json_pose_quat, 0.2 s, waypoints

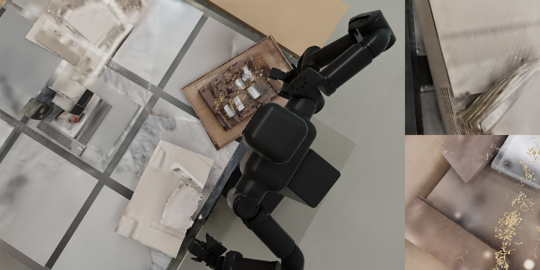R 25 -396 102, 0 0 -100, 18 -98 0, 0. L 1 553 95, 52 11 -85, -4 -99 -15, 0. Camera 203 180 1386, 5 -9 -99, -84 -54 1
{"right": {"position": [0.025, -0.396, 0.102], "rotation": [0.000, -0.996, -0.091, -0.001], "gripper": 0.000}, "left": {"position": [0.001, 0.553, 0.095], "rotation": [0.068, -0.961, 0.040, -0.266], "gripper": 0.000}}

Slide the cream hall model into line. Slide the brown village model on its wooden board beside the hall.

{"right": {"position": [0.009, -0.396, 0.098], "rotation": [0.001, -0.998, -0.066, -0.001]}, "left": {"position": [0.005, 0.541, 0.090], "rotation": [0.062, -0.955, 0.015, -0.291]}}
